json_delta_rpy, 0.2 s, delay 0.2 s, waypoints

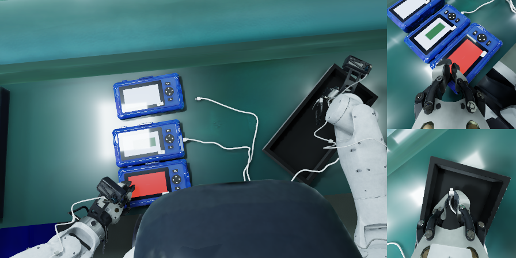R 430 -458 33, 47 -29 -84, -52 -85 0, 10. L 202 198 56, 61 -54 -57, -67 -74 -1, 0. Camera 190 13 1036, 17 -2 -99, -10 -100 0

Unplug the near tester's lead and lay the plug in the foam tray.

{"right": {"position": {"x": 0.9, "y": 1.3, "z": -0.2}, "rotation": {"roll": -0.2, "pitch": -0.4, "yaw": -0.1}, "grip": 0.25}, "left": {"position": {"x": 0.7, "y": -0.6, "z": -0.1}, "rotation": {"roll": 0.2, "pitch": 0.0, "yaw": 0.0}}}
